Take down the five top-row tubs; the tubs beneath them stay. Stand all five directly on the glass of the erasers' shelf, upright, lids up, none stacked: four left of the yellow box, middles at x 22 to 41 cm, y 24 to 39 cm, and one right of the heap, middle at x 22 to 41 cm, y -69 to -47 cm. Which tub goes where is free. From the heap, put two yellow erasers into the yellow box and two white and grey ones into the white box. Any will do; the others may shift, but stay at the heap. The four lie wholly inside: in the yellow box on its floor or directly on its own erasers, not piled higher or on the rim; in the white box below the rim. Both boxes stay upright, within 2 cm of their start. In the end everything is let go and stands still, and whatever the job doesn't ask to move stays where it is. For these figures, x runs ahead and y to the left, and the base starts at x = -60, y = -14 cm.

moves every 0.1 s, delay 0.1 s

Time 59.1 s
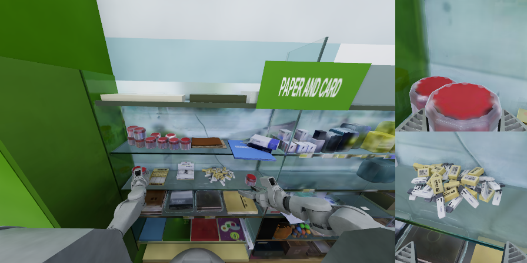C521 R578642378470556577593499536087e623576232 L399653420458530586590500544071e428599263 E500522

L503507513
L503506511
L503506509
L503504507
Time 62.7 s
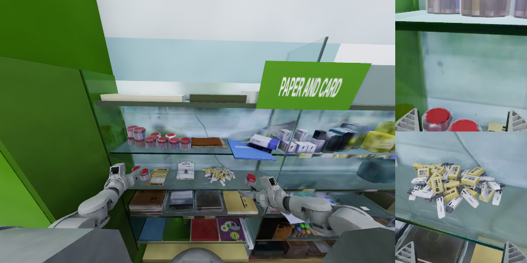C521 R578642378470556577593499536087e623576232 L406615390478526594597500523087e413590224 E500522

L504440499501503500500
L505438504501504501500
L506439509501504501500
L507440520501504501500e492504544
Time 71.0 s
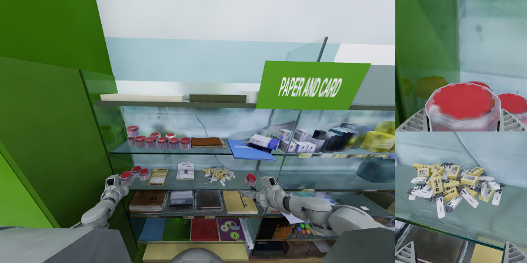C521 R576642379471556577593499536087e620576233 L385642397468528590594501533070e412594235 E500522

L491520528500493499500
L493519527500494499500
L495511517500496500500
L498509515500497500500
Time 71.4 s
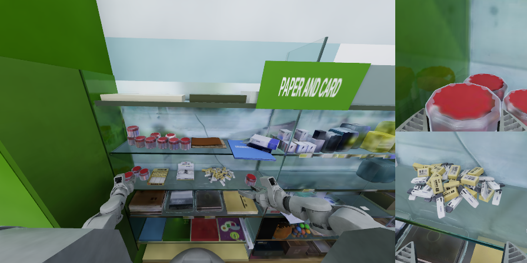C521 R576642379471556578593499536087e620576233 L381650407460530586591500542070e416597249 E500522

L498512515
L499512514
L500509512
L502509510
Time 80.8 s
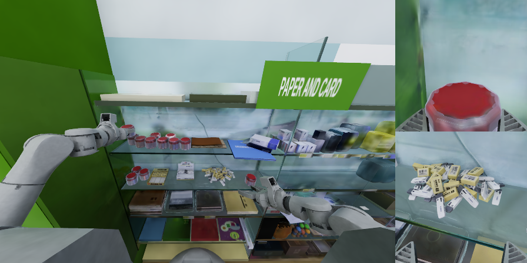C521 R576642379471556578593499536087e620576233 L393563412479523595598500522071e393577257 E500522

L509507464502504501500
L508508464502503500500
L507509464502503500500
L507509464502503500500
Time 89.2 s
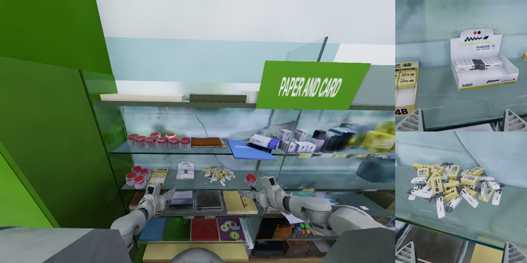C521 R576642379471556577593499536087e620576233 L458647381515541590599500484079e412591226 E500522

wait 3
B502504504
B503509507
B503514510
B504518511
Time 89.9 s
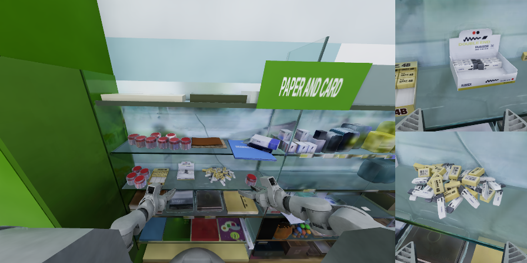C521 R576642379471556577593499536087e620576233 L458646381515541590599500483079e412591226 E500522

B505520512
B505521512
B505521512
B505522511
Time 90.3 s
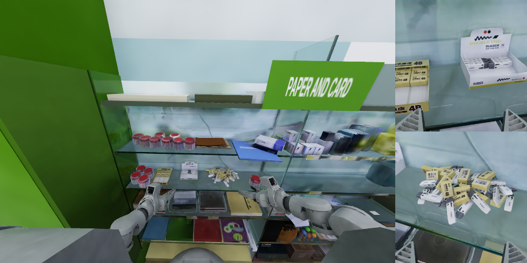C521 R575642379471556578594499535087e619576233 L458646382515541590599500483079e410591227 E500522

B505522511
B505522512
B506522512
B506521512
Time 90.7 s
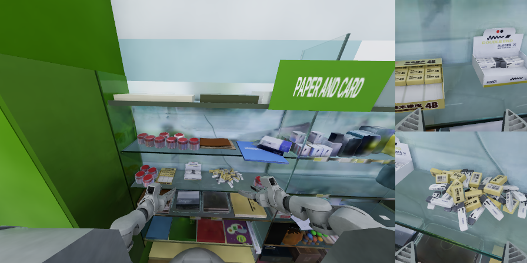C521 R575643376471556578594499535087e619577230 L458647379515541590599500483079e411592224 E500522

B506521512
B505521512
B505521512
B505522512
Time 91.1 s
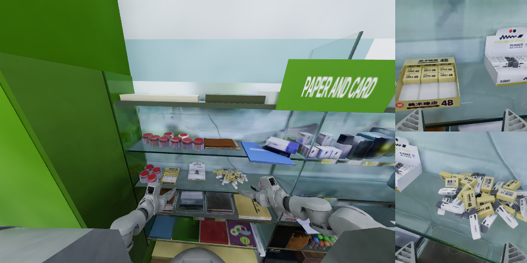C521 R576640377472556578594499534087e618574230 L459644381516541590598500482079e410589227 E500522

B505522511
B506522511
B506522511
B506522512
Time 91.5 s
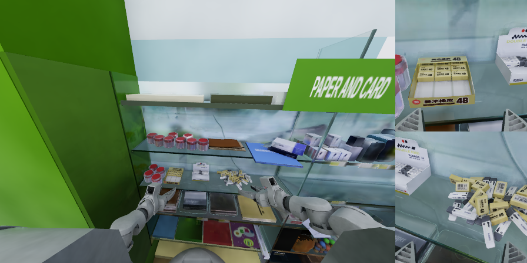C520 R575638378472556578594499534087e618572232 L458642382516541590598500482079e409587228 E500522

B505521512
B505521512
B505521512
B505521512
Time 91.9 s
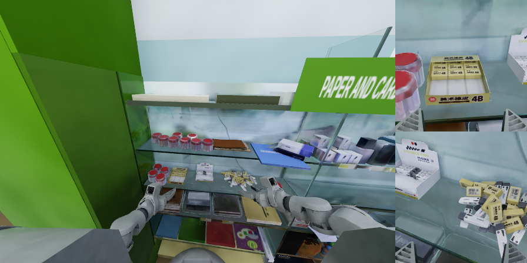C521 R576638379470556577593499537087e622572233 L458642380514541590599500484079e413587225 E500522

B506522512
B506522511
B506522511
B506522511
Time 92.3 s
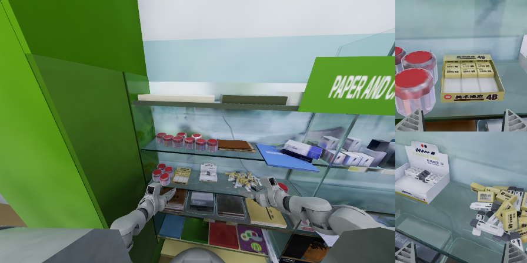C521 R580643378471556578594499535087e624577232 L463647381515541590599500483079e415592227 E500522

B505521512
B505521512
B505521512
B505521512
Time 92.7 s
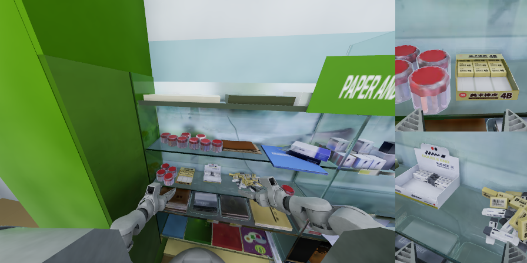C521 R572641373472556578594499535087e615575227 L455645377516541590598500482079e406590223 E500522

B506521512
B506521512
B505517508
B504512505
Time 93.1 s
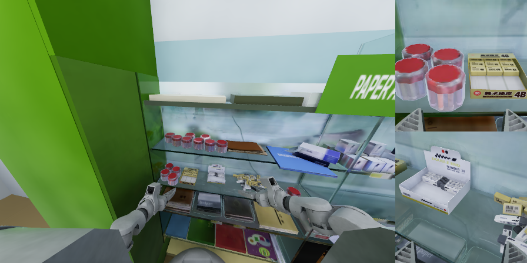C520 R576639380471556577593499536087e620573234 L458643382515541590599500483079e412588227 E500522

B503507502
hold
hold
hold
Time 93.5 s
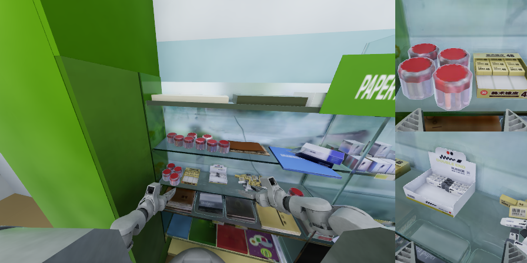C521 R576641376472556578594499535087e618575230 L458645380516541590598500482079e410590226 E500522

hold
R508503501501501498495
R516505503501502496495
R525509504502502493492
R529511504502502491492
R530512504502503491492
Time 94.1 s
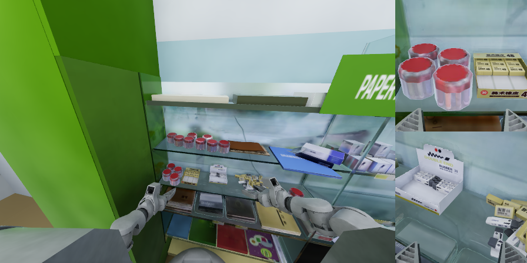C521 R583643378477556580594492532078e618575230 L458645380516541590598500482079e410590226 E500522

R530512503502503491492
R530510504502503491492
R530509505502503491492
R518505504501502495492
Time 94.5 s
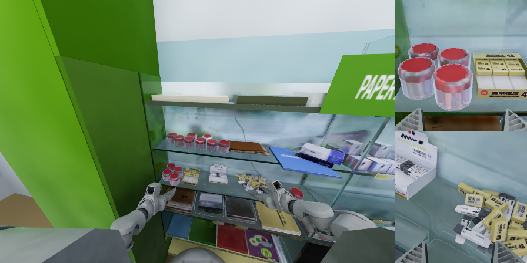C521 R596648380489556582594478528063e619575230 L458645380516541590598500482079e410590226 E500522

R516503505501501496492
R518504505501502494492
R519505505501502494492
R511502504501501497492
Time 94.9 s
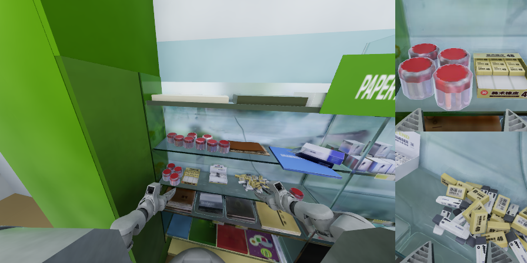C521 R602650381494556583593472525049e619575230 L458645380516541590598500482079e410590226 E500522

R510501503501501497492
R509501503501501497492
R510502503501500497492
R508501503501500497492
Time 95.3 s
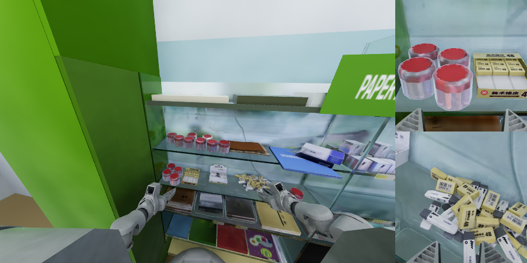C521 R606651382497555583592469524037e618575231 L458645380516541590598500482079e410590226 E500522

R506501502500500497492
R506501502500501498494
R508502502500501498500e497505501
R508502502500501498500
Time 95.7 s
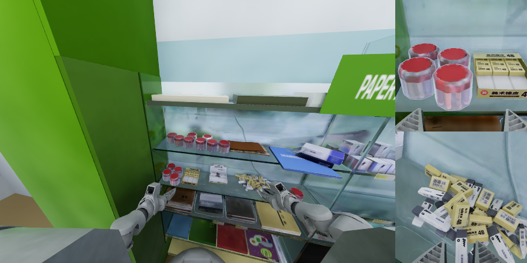C521 R608651382499555583591467523027e618575232 L458645380516541590598500482079e410590226 E500522

R504501501
R502499501
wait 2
R501505507
R501511512
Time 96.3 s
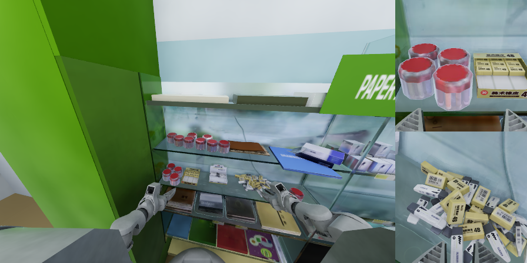C521 R609652383500556583591466523026e617577232 L458645380516541590598500482079e410590226 E500522

R501515519500500499500
R501515524
R501511523
R501508521
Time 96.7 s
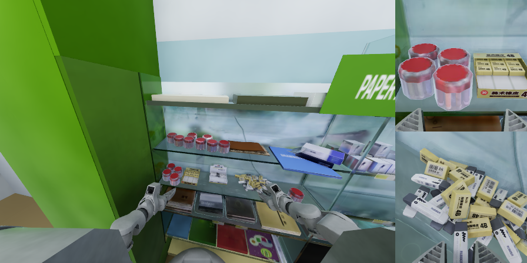C521 R610660388501557582591465523026e615581238 L458645380516541590598500482079e410590226 E500522

R500507516
R500506514
R499503509
R499501506
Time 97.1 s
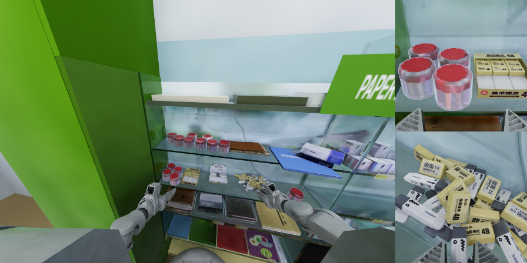C521 R610664393501556583591465523026e612585243 L458645380516541590598500482079e410590226 E500522

R498500503500499500495
R498500502500499500495
R499500501500500500492
R500500500500500500492
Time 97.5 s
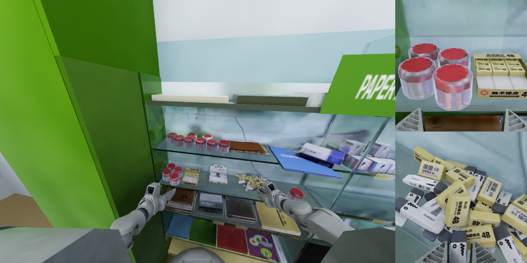C521 R610664394501556583591465523020e612585244 L458645380516541590598500482079e410590226 E500522

R499500500500500500492
R499500501500500500493
R499500500500500500495
R500500500500500500495
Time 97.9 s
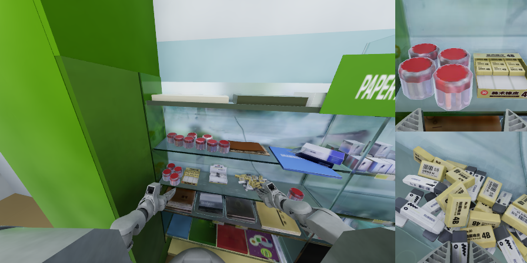C521 R610664394501556583591465523015e612585244 L458645380516541590598500482079e410590226 E500522

R500490497500500500506
R500481493
R501472489501500500500
R499470484
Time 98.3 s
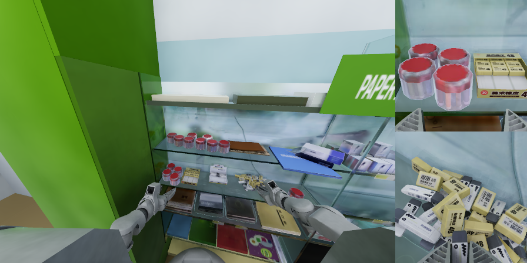C521 R610657394501555584591464522015e614583242 L458645380516541590598500482079e410590226 E500522

R499484487
R498500491
R500503496
hold
